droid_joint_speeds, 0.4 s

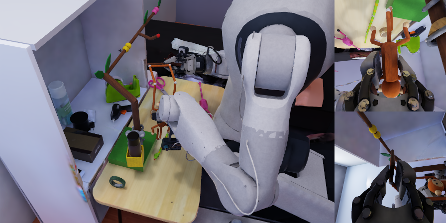R joints -125 -56 68 -124 30 -19 -3, 344 -93 308, 89 45 12, -5 34 -94, 10. L joints 96 -61 -52 -118 -103 21 50, 312 49 164, 37 -50 -78, 89 43 15, 33. Camera 53 802 957, 22 -69 -69, -95 -30 0

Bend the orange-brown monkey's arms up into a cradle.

[0.01, -0.06, 0.05, 0.09, 0.76, 0.14, 0.33, 1.00, 0.01, 0.01, 0.00, 0.01, 0.04, -0.01, -0.09, 1.00]
